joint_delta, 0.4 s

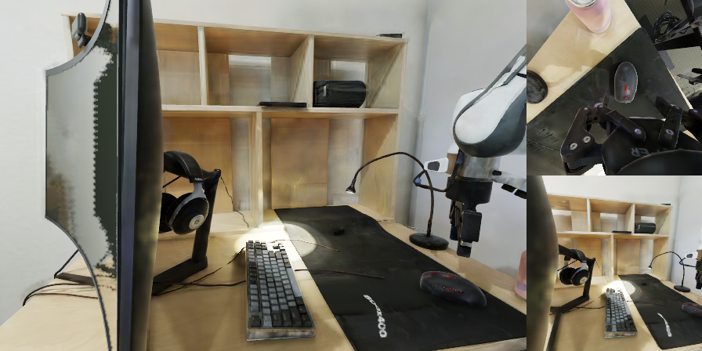R joints -85 14 67 -145 -23 149 -50, 440 -120 122, 0 0 -100, -76 65 0, 88. Camera 18 407 375, 97 -16 -16, -16 -99 0

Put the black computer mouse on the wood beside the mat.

R650591323521345545600499
